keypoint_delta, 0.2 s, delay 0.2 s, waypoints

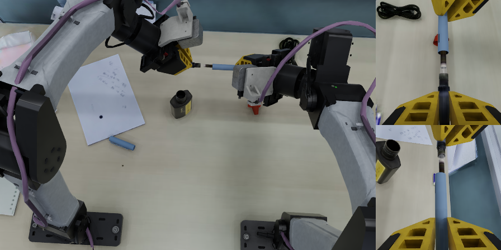R 109 620 309, -73 50 47, 4 -65 76, 10. L -3 615 322, 72 68 -14, -4 -15 -99, 8. Camera 796, 0 96 29, 100 0 0

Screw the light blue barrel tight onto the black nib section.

R494499501500491510499504494 L500499499501502509500500493
